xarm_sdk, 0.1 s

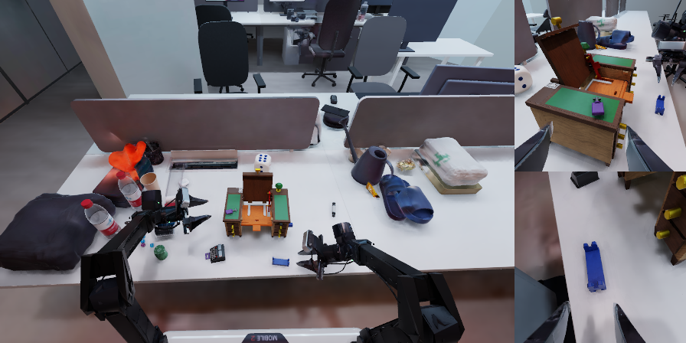R 272 -144 63, 13 79 -60, 95 -27 -15, 38. L 403 201 192, 30 -94 -16, -95 -30 -1, 65. Camera -57 29 865, 69 -2 -72, -2 -100 1
right.set_servo_cartesian([271.8, -144.1, 62.5, -166.3, -51.6, 63.3])
right.set_gripper_position(360)
left.set_servo_cartesian([403.2, 200.7, 192.3, -175.5, -80.7, -77.1])
left.set_gripper_position(619)

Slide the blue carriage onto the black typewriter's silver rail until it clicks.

right.set_servo_cartesian([272.9, -138.7, 57.3, -172.2, -56.1, 71.6])
right.set_gripper_position(370)
left.set_servo_cartesian([403.3, 200.7, 192.4, -175.5, -80.7, -77.2])
left.set_gripper_position(620)
